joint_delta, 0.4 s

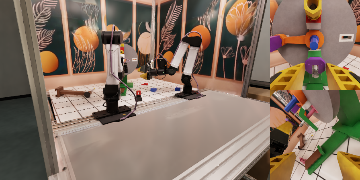R joints 42 80 12 62 1 42, 277 -71 148, 77 63 -12, 42 -63 -65, 70. L joints -37 97 26 80 -2 0, 346 56 211, 81 -56 16, -57 -82 0, 33. Camera -667 608 328, 80 -54 -26, -55 -83 0

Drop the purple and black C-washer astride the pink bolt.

R500500500500500500501 L510521539470518488489
